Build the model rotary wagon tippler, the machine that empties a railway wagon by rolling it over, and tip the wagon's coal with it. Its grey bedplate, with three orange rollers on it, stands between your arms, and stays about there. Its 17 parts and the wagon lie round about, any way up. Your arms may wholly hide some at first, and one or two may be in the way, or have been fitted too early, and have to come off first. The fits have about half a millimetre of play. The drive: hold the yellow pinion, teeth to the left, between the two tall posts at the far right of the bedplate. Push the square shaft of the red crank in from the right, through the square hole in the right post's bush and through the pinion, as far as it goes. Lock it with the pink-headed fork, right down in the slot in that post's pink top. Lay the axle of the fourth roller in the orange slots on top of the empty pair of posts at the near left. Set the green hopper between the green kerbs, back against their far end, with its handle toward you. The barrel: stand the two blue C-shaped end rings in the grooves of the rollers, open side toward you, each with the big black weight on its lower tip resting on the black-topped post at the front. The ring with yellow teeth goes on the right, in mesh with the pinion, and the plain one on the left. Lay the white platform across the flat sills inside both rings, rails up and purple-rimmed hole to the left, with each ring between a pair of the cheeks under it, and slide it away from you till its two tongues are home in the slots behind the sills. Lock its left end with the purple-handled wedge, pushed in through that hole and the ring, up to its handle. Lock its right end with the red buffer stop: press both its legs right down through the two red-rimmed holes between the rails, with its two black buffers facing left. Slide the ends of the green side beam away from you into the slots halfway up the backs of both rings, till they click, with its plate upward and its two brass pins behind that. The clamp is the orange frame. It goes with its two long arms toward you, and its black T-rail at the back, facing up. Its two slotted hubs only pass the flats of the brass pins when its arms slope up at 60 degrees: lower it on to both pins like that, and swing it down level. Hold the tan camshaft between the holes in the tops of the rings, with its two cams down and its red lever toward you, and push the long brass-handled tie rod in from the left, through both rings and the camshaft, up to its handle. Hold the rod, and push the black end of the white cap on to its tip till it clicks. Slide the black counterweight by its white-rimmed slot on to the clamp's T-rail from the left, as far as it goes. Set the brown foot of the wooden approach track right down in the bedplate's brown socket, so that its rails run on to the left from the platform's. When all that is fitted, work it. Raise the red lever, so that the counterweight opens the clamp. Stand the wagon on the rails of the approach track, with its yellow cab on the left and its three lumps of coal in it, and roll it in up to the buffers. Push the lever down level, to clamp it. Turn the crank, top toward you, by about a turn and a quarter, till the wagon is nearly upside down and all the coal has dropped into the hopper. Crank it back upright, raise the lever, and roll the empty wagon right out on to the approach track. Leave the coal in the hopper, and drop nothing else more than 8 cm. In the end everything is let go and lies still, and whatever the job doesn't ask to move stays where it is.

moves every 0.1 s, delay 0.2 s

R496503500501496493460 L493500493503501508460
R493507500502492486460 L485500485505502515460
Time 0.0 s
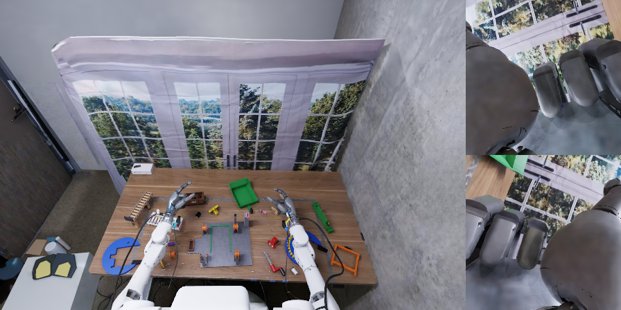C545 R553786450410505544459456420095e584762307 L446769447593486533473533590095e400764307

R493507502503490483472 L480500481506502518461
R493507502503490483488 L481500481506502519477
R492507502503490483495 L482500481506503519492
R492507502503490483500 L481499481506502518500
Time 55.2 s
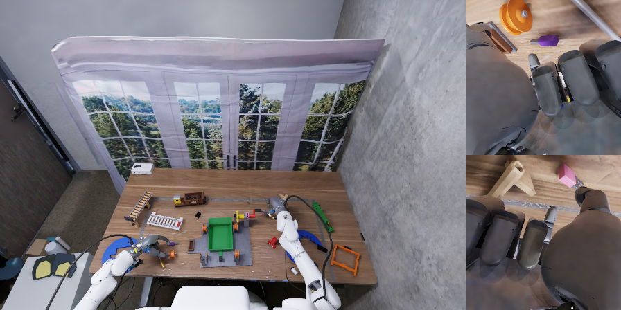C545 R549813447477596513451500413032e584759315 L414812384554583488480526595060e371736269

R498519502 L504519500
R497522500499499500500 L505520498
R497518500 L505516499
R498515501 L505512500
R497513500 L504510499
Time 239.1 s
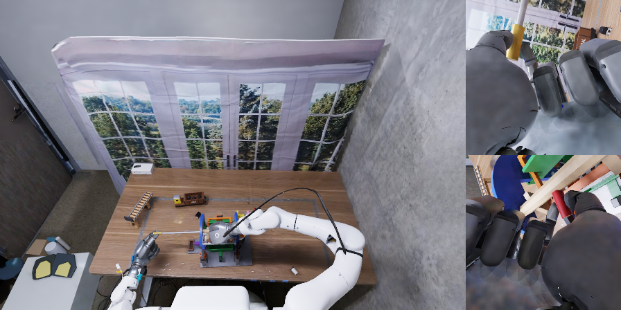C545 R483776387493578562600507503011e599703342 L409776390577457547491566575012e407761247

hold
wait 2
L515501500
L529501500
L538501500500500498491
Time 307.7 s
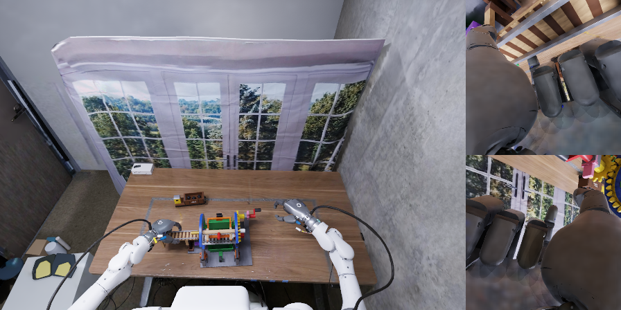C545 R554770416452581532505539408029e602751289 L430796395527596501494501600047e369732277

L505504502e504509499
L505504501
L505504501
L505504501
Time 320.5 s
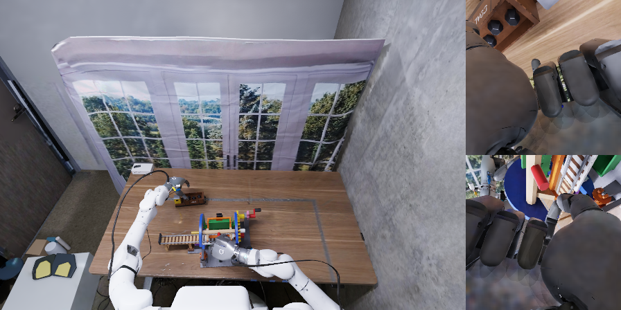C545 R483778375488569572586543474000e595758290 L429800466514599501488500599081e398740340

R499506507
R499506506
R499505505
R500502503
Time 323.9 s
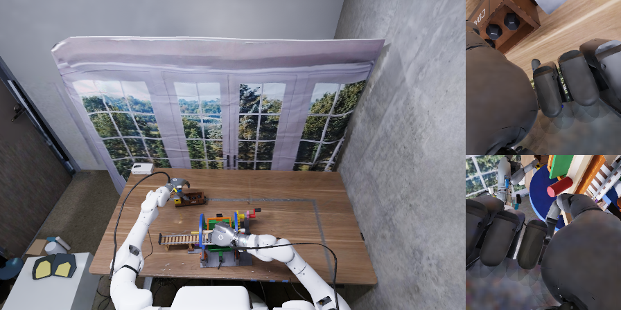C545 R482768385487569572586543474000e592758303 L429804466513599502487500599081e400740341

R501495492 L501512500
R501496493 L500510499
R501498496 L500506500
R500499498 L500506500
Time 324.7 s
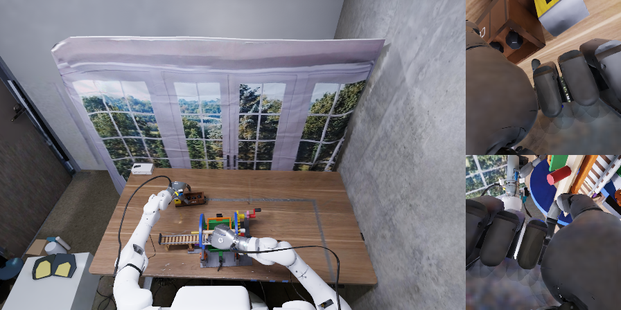C545 R482766382487569572586543474000e593758302 L430812466513599501487501599081e403741342

L500503500499500500460
L500500500500500500460
L500500499500501500460
L500501499500501500460
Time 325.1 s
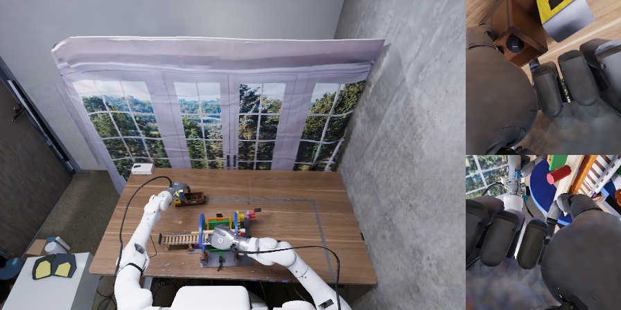C545 R482766381487569572586543474000e593758301 L430814466513599500487501599054e404741343

L499501500500500500460
hold
hold
hold
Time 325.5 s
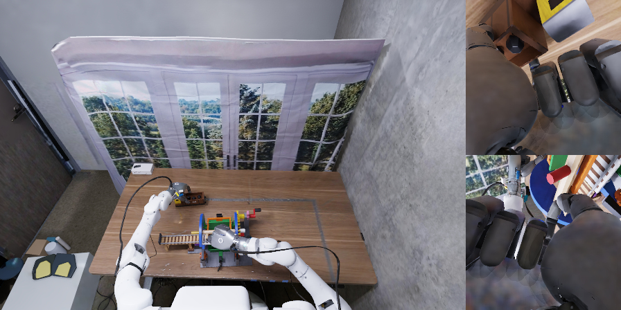C545 R482766381487569572586543474000e593757301 L430814466513599500487501599054e404741343

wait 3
L500484499
L500468499
L500451495
L501446488
L499454473
L499461462501502499490
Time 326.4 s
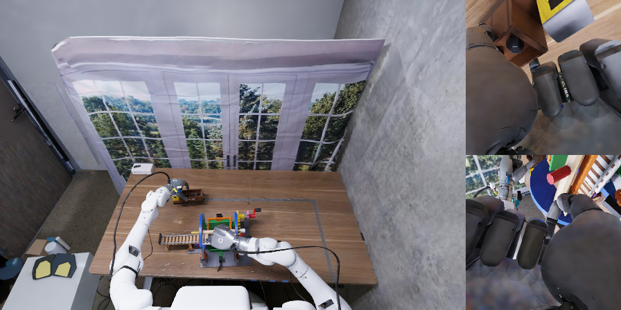C545 R482766381487569572586543474000e593757301 L429801464513599499487502599054e398741339

L499474459
L499480464501502500490
L499484466
L498486465501502499490
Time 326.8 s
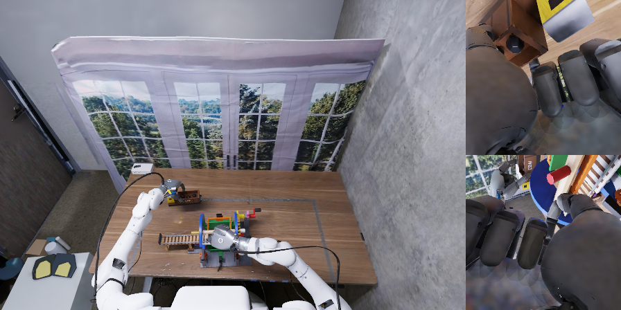C545 R482766381487569572586543474000e593757301 L427789450513599500488502599054e386741326

L498488464e477490469
L497490465e478487470
L497491465500502501490
L498491464
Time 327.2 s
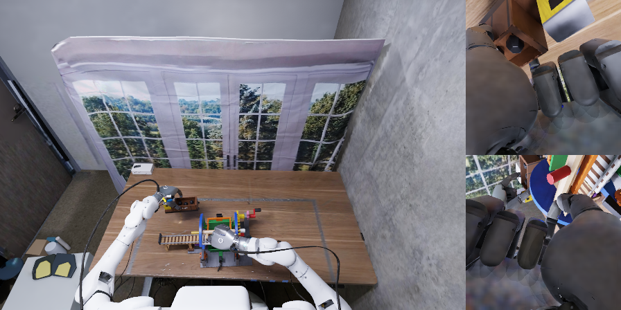C545 R482766381487569572586543474000e593757301 L426784436514599500489502599054e377739314

L496491465
L497492465501501500490
L497494464
L497494464501502500490
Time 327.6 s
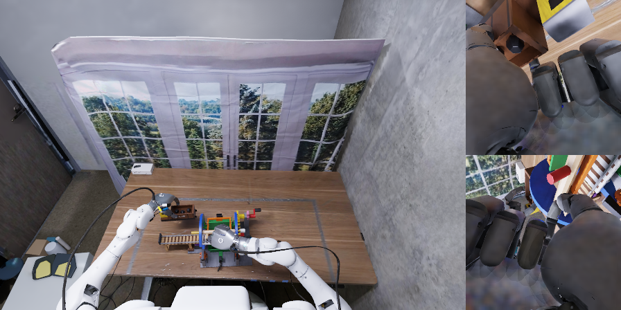C545 R482766381487569572586543474000e593757301 L424782422514599499491502600054e371734302

L496495464e497501463
L496495464e502510462
L496495465500501500490
L497495479
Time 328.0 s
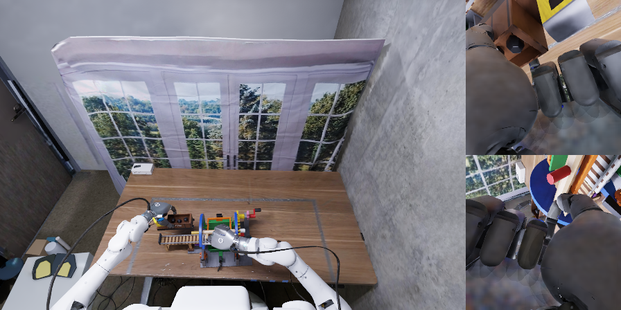C545 R482766381487569572586543474000e593757301 L423781407514599499492502600054e368730288

L504501486
L510505487
L513507487
L509504491
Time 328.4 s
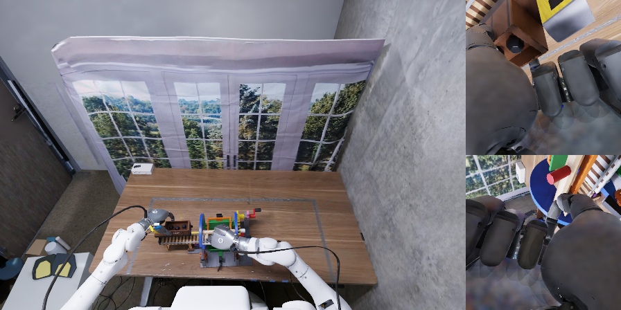C545 R482766381487569572586543474000e593757301 L423781399513599499493502600054e368732279

L507505496
L507506499
L506506500
L506504501
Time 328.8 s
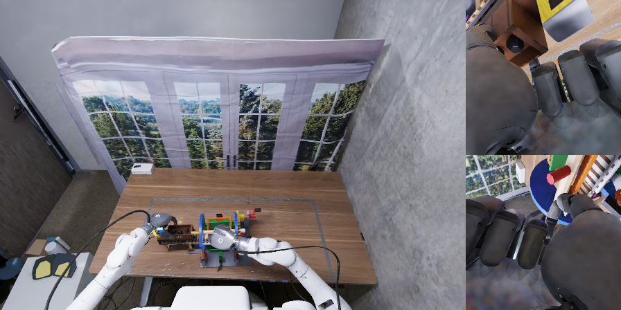C545 R482766381487569572586543474000e593757301 L426784395513599499493502600054e369733277

L505504501
L505504501
L505503501
L503500501
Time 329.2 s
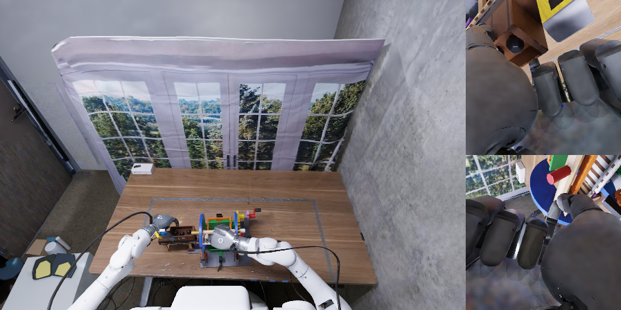C545 R482766381487569572586543474000e593757301 L427787395514599499493502600054e369734278

L502498501
L501497501
L501497501
L501497501
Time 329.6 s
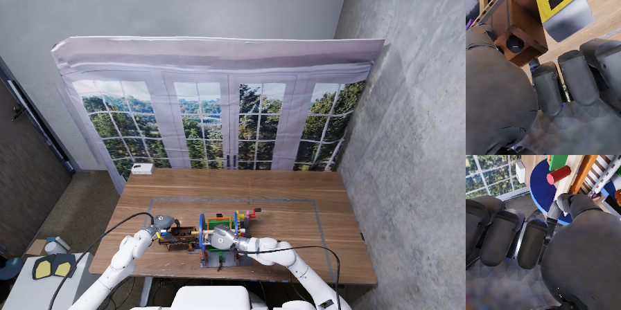C545 R482766381487569572586543474000e593757301 L428788395514599498493503600054e369734278

L501497501
L500497501
L500498501
hold
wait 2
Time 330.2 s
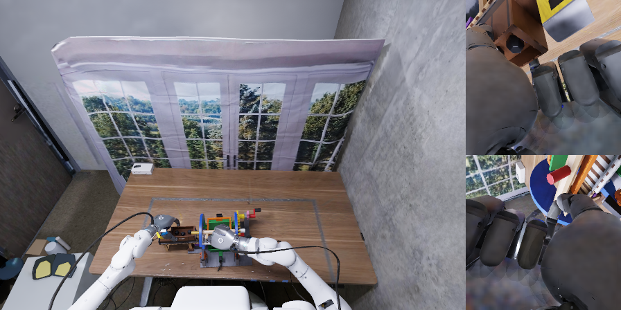C545 R482766381487569572586543474000e593757301 L428787396513599499493502600054e369734278

L501502500
L502504500
L502506500
L501506500
L499507500
L499507500
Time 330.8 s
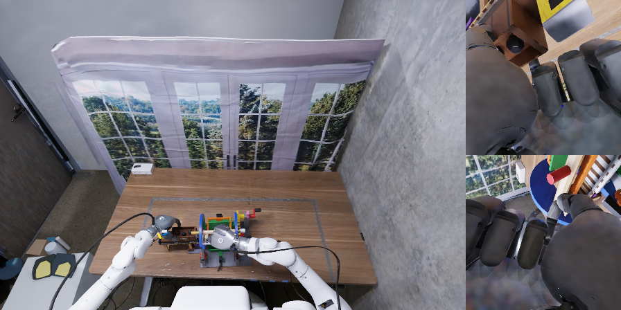C545 R482766381487569572586543474000e593757301 L429788396513599499494501600054e369734278

L499505500
L500502500
L499502499
L499502499
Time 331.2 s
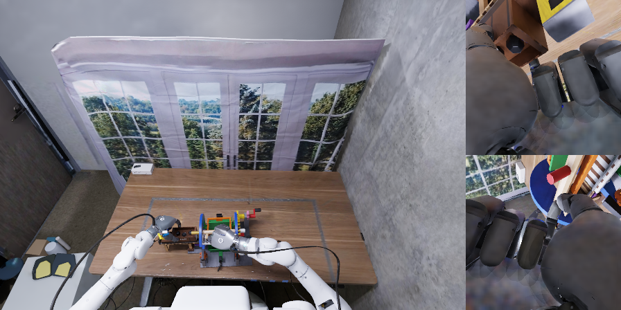C545 R482766381487569572586543474000e593757301 L429790396513599500494501600054e369735278

L499503499
L499502499
L499502499
L499502499
L499502499
L499502500
L499502500
L499502500
L499502499
L499502499499500500522
L499502499499500500522
L499502500499500500517
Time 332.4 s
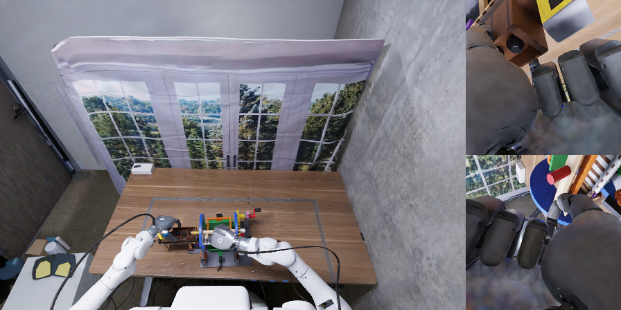C545 R482766381487569572586543474000e593757301 L429790396513599500494501600054e369735278

L502499500
L502498500
L501498500
hold
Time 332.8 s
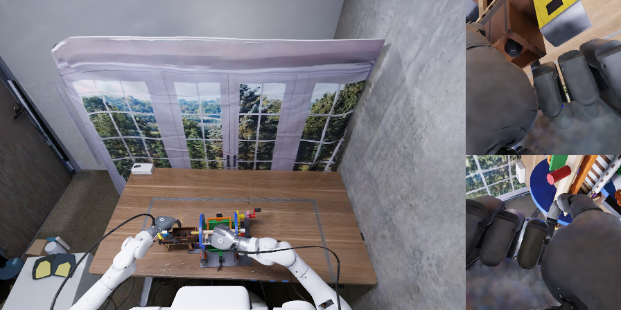C545 R482766381487569572586543474000e593757301 L429790396513599499493502600070e369735278

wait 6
L496482500500500498500
L492464500501500496500
L483466502503500489475
L478480500502500483475
L470494500501498481492
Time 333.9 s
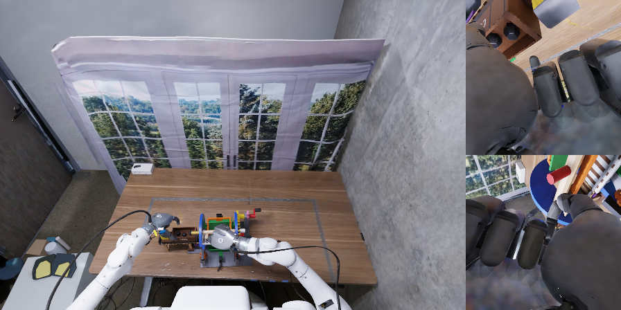C545 R482766381487569572586543474000e593757301 L428781395519598499495502600064e370734277

L469497502501498481500
L470501501501498480500
L470502502501498481500
L472505501501498481500
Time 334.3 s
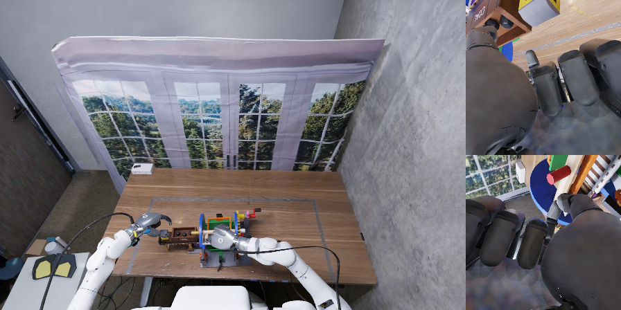C545 R482766381487569572586543474000e593757301 L420777395545589501497501600045e373739271

L476508500501498483500
L483510500500499488500
L488510500500499492500
L491510501500499493500
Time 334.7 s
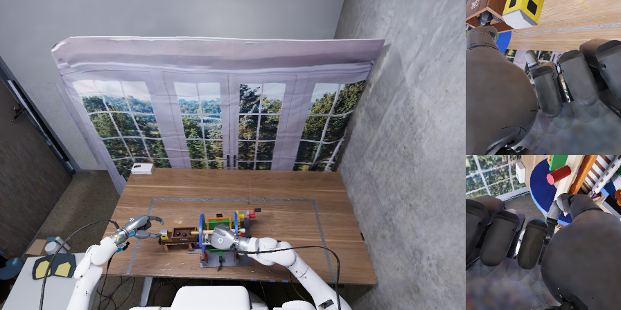C545 R482766381487569572586543474000e593757301 L410777395565576503496499600045e375744273

L493511500499500494500
L494509500499500495500
L494508500500499495500
L494509499500499495500
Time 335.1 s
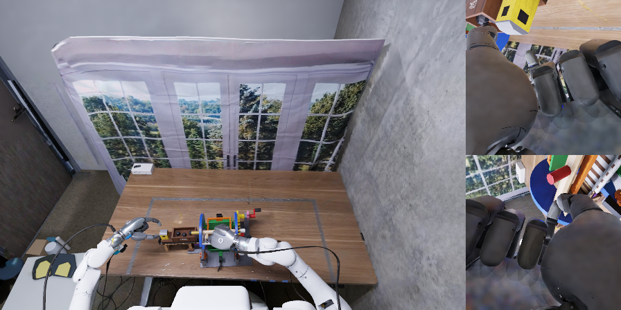C545 R482766381487569572586543474000e593757301 L407780395572569504496499600045e377747276

L495509499500500495500
L496507500500500497500
L498505501
L500503500
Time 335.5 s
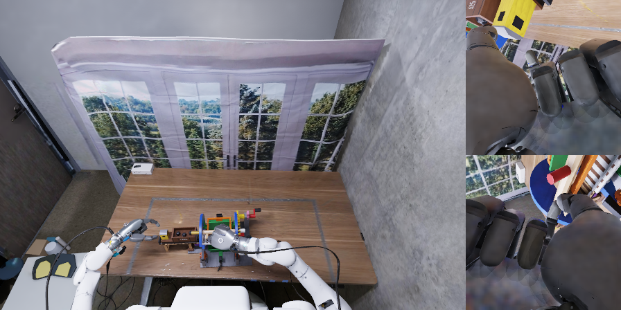C545 R482766381487569572586543474000e593757301 L405782395576565504496498600045e378749279

L501502499
L501502499
L501502499
L500502499
L500502499
L500502499
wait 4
L505504501
L509507502499500500500
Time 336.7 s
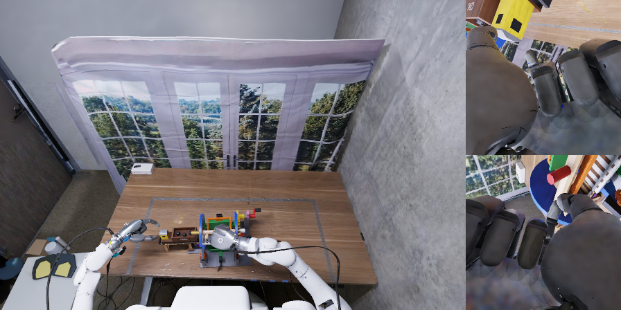C545 R482766381487569572586543474000e593757301 L405783395577564504496498600045e379750280

L511507502
L509504502
L505502502
L504501502
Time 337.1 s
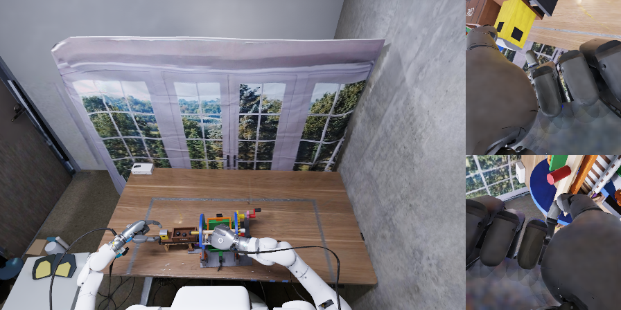C545 R482766381487569572586543474000e593757301 L408786395577564504495500600045e379751279

L505501502
L506502502
L506503502
L504502502
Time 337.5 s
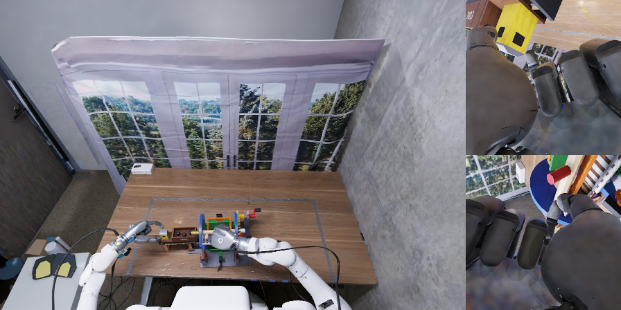C545 R482766381487569572586543474000e593757301 L409787395577564504495500600045e380752279

L502499502500500500495
L501497502500500500495
L501497501501500500495
L500498501501500500495
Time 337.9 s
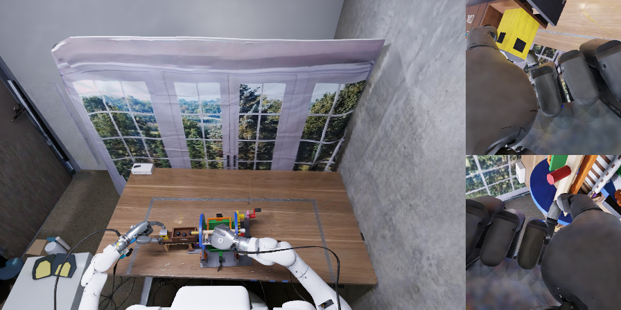C545 R482766381487569572586543474000e593757301 L411788395577564503495500600044e381752279

L500498501500500500495
L500499501500500500495
L500499501500500500495
L500499500500500500495
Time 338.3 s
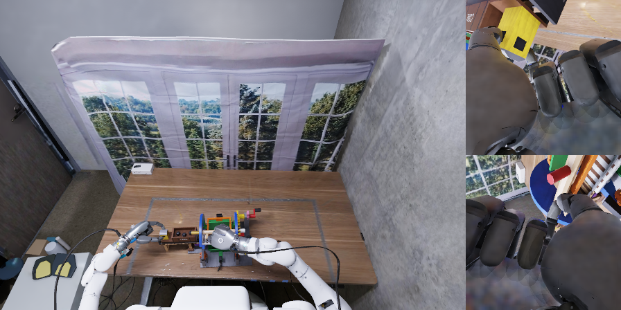C545 R482766381487569572586543474000e593757301 L411788395577564503495500600034e381752279

L500499500500500500495
L500499500500500500495
L500499500500500500495
L499499500500500500495
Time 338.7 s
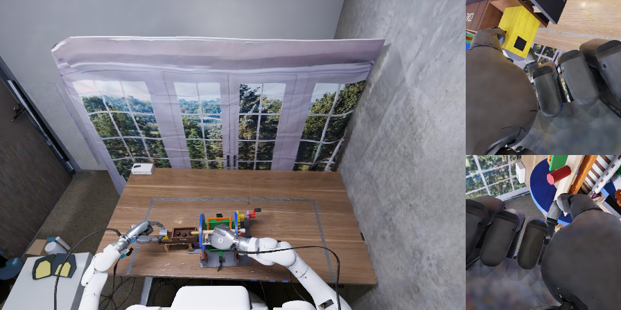C545 R482766381487569572586543474000e593757301 L411788395577564503495500600028e381752279

L499500500500500500507
hold
hold
hold
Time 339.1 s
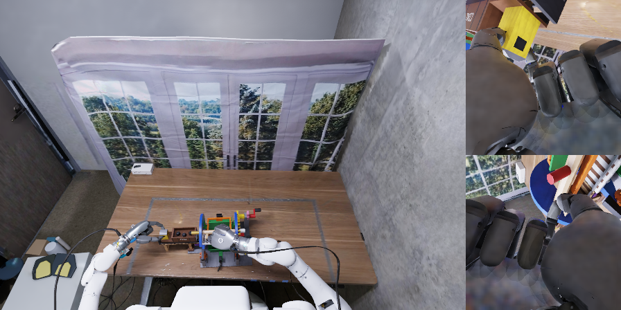C545 R482766381487569572586543474000e593757301 L411788395577564503496500600028e381752279

L500499500
hold
L507499501
L514499501
L517499500
L517500500
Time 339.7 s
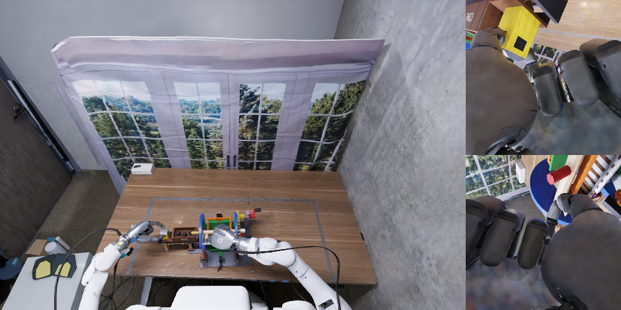C545 R482766381487569572586543474000e593757301 L412788395577564503495500600028e381752279

L511500500
L510500500
L510501500
L511500500
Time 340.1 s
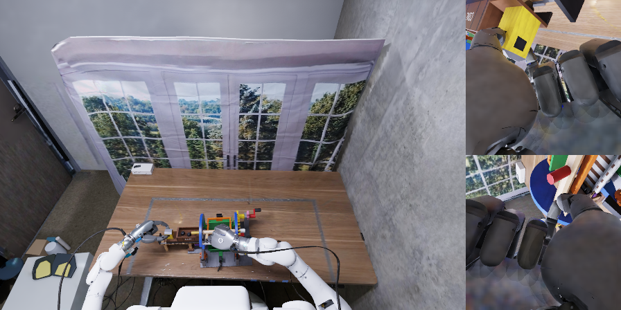C545 R482766381487569572586543474000e593757301 L417787396577564503496500600028e381753277

L509501500
L508500500
L508501500
L509500500
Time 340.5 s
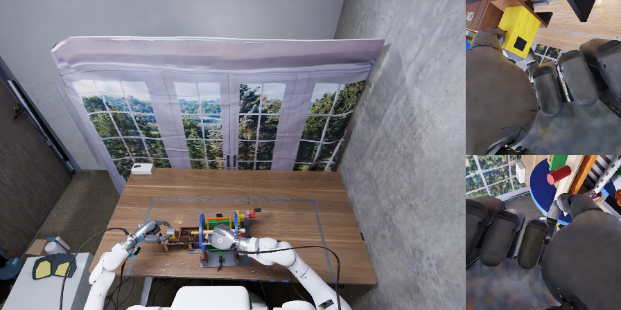C545 R482766381487569572586543474000e593757301 L420787396577564503496500600028e382753276

L506501500
L503501500
hold
hold
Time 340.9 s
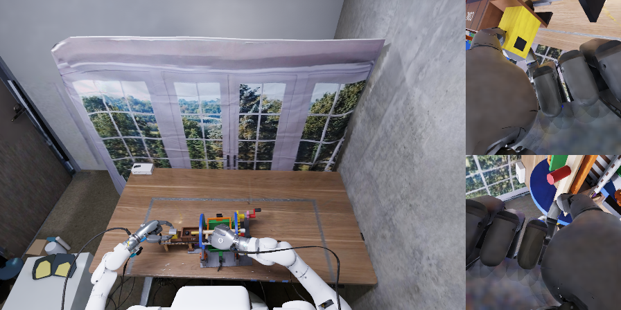C545 R482766381487569572586543474000e593757301 L423787396577564503496500600028e382754276

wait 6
L511500500
L521500501
L531499500
L534499500
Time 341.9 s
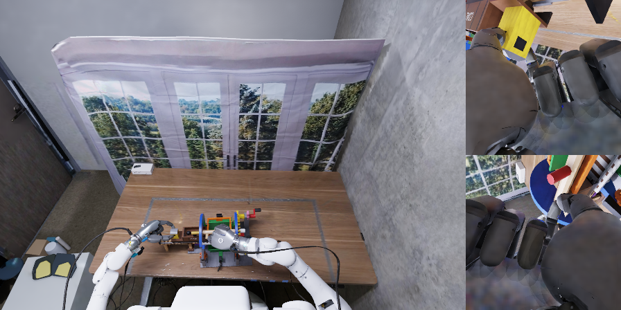C545 R482766381487569572586543474000e593757301 L425787396577564503495500600028e383754275

L534499500
L529499500
L524499500
L513499499
